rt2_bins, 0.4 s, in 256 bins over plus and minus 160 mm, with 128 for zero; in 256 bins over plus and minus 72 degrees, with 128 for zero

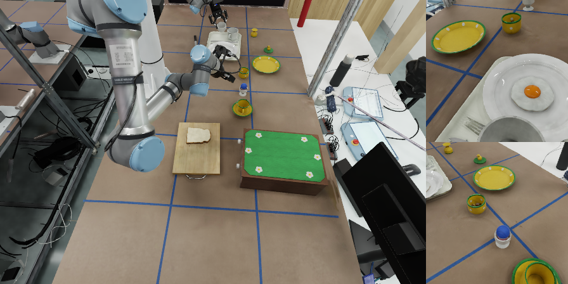R 427 -191 253, 39 51 -77, 81 -59 1, 87. L 390 551 134, 37 -55 -75, -89 -43 -12, 72. Camera 400 -1124 1003, -2 57 -82, 100 5 0

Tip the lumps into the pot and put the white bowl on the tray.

0 128 128 128 128 128 128 0 114 155 74 119 130 130 161
